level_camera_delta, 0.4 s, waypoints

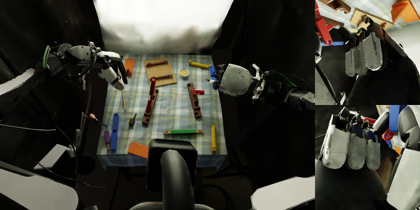R 229 626 454, -46 89 5, 86 45 -24, 13, tips 45 91 65, 46 52 71, 24 75 6, 38 73 -9, 50 73 -26. L -125 627 455, 86 35 -38, 19 46 87, 31, tips 38 -100 72, 39 -43 75, 23 -73 11, 38 -73 -4, 48 -73 -18. Camera 755, 1 86 50, 100 -1 0

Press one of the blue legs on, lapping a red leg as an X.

R466447487477511543487t500500500i500500500 L494456508525464478507t500501500i500499500
